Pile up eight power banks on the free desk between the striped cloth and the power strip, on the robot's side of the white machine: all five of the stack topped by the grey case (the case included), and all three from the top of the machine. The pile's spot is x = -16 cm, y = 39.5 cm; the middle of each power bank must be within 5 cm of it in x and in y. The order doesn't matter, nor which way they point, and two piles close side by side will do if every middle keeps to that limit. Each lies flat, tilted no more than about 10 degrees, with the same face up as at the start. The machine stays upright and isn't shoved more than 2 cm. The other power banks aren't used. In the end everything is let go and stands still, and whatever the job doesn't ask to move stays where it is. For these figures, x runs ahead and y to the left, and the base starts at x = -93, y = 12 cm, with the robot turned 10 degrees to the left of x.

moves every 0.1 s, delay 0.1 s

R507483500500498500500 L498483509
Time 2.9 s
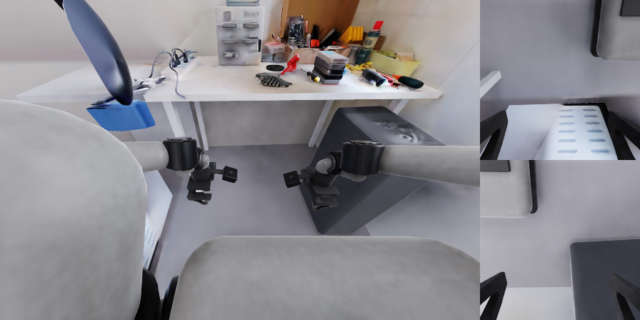C545 R560614318500600498501502600089e614524264 L471614324502600502498502400089e414526270

R516466498500497500500 L499468517
R524451499501496499500 L497452528
R526446499501496499500 L495448529
R526445498500496500500e492458454 L495449527e508473501
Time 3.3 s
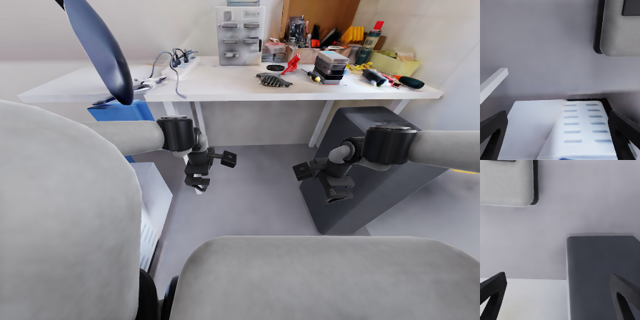C545 R566599318501600498494502600089e614514254 L470599332502600502498502400089e415520270

R526445497500496500500e489464454 L496449528e510474503
R528444500501496499500 L497447530
R527442502502496499500 L502447529
R526445499501496500500 L500448528
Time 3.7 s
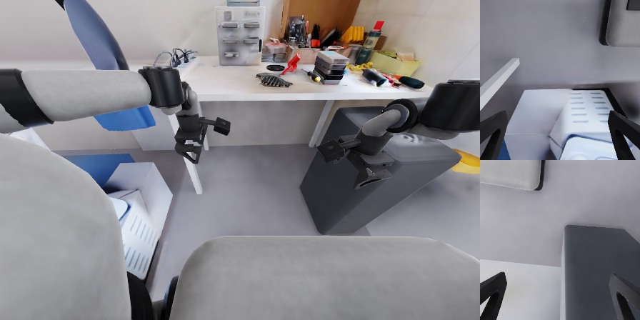C545 R575577317501600499485502599089e611503239 L465578344501600502500502400089e418512270

R526447497500497500500 L500450526
R526447498500497500500 L500449526
R525447498501496501500 L500448527
R525447497501496501500 L499447526e520479511
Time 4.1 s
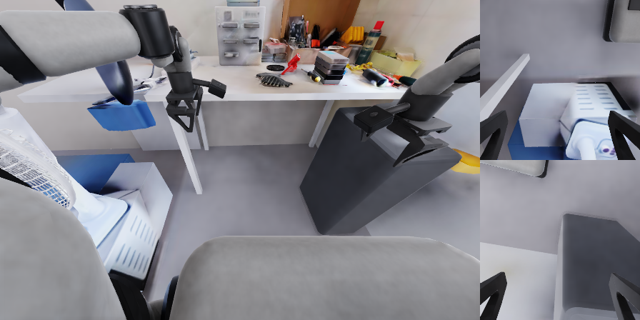C545 R585556317501600499477501597089e609499229 L463557355502600501500501400089e423506274

R525447497500496500500 L500447524e525475510
R524447497500495500500 L500444522500500501500
R522447497500495501500 L502444522500500501500
R520451498500496501500 L502444520499497503500
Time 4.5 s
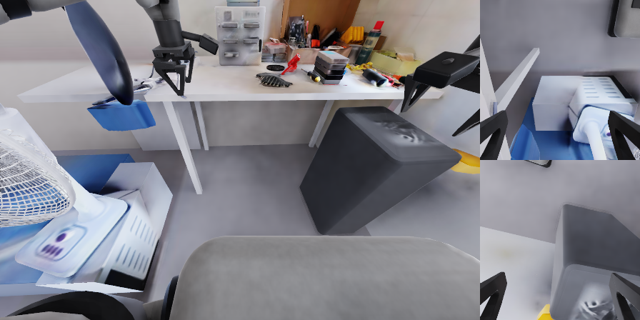C545 R594533317500600503470497595089e606494226 L459537365501600501502501400089e437496277

R523461494497496500500e469455501 L504439520500496504500
R518486493493498499500e469452503 L508445517501497505500e588465510
R511498497495501499500e477455504 L509449516502498505500e569472512
R505501498497502500500 L512450514503499504500
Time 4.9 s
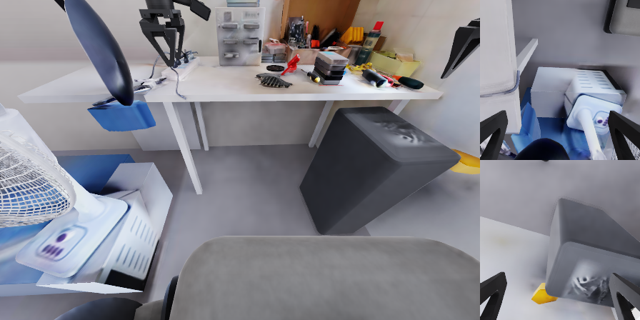C545 R599522316501600502466499594089e599481225 L453519371497600500511500401089e459481279

R500498498 L512460511500500503500
R499494500 L506470508500499503500
R500494499e490460502 L503480505496499501500
R500494499e490460503 L502481506495498500500
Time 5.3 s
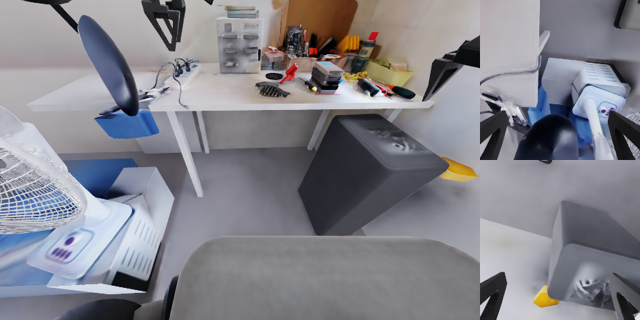C545 R601534315500600501467499594089e599481225 L459516375494600505511506401089e472485283

R500497499 L499481507498497502500
L502484506496498501500
R499503499 L502482505497499501500
R500503499 L501490504495499501500
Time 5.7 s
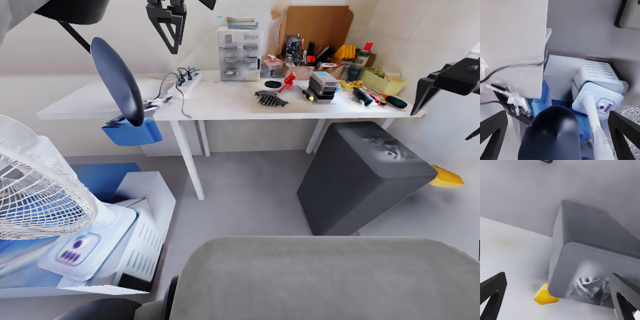C545 R598544316500600501464499593089e596481227 L455521375493600504516505401089e472488284

R500503499 L499483506495498501500
R500502500 L499479506499497502500
R500503499 L500483505496497501500
R500504499 L501483505498498501500
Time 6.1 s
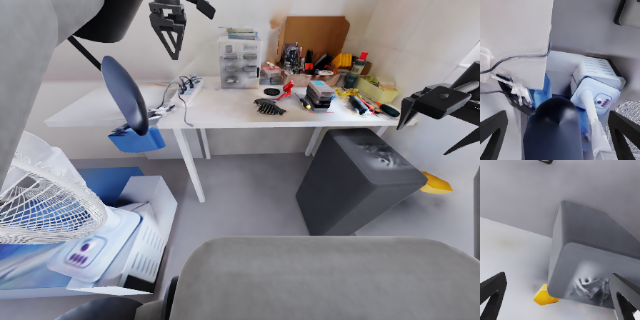C546 R598552317500600500466500594089e595481230 L453522379490599503518505402089e472490289

R499504499 L503491505495499500500
R499502500 L502484506495498501500
R499503500 L502481506496497501500
R499503500e513478508 L501479507496497501500
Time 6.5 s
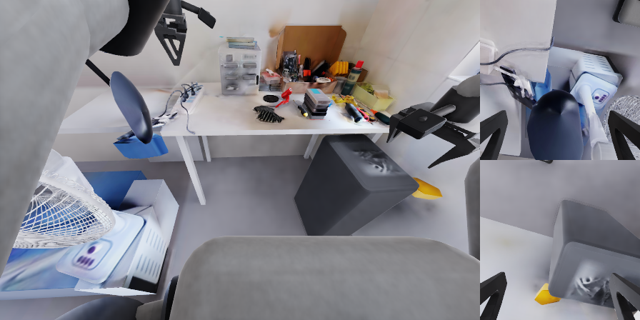C546 R601566319500600500465500594089e600486234 L454530382488599502522504403089e476496292

R498504499e514480508 L501481505498498501500e498469506
R497502501 L502490504495499500500e496471507
R498501502 L502489504495499499500
R501504499 L495487504495497500500
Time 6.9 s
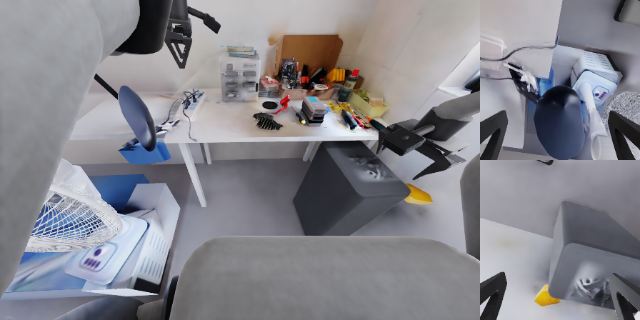C545 R603573316500600500466500594089e605485233 L457531381486599500522503403089e478494291

R499505498 L498481505496496501500
R499504499 L500480505496497501500
R499503500e516486510 L502482505498498501500
R499504499e517487509 L502490504495498500500
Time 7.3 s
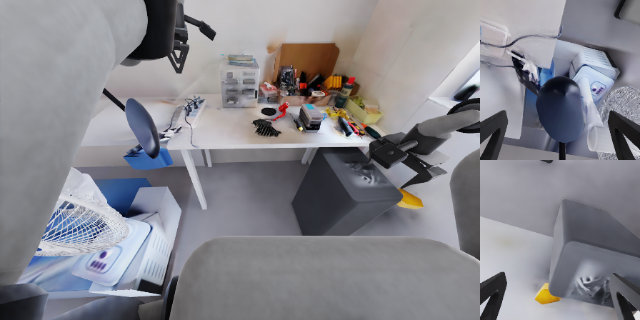C545 R603581317500600499466501594089e608485239 L454531385484599501527505404089e478493295

R499502501 L502490504495498500500e501475509
R501500503 L502486505495498500500
R501504499 L501482505498498500500
R499505499 L502488503496498500500
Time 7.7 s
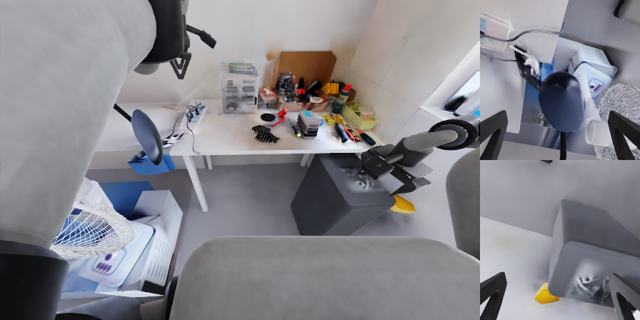C546 R600593314500600500465500594089e610494239 L451539384483599500530505405089e476499295

R499505499 L501490503495498500500e498476508
R500504499e515493509 L500487505496498501500
R501504499e514494509 L504484506496499500500
R499501502 L505486504496499500500
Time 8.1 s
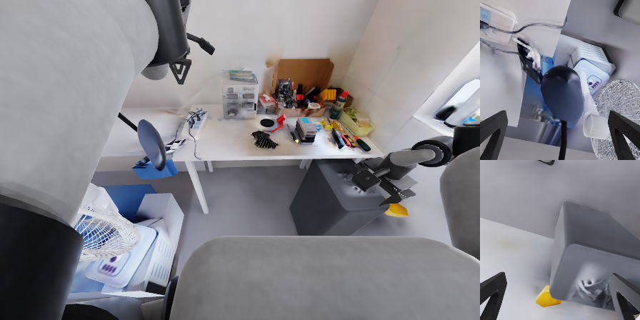C546 R599605313499600498467501594089e612500244 L449542389482598499532505405089e475500299

R500500504 L505493502496499500500
R501506497 L504494502496499500500
R499507496 L504494502497499500500
R499504499 L503493501
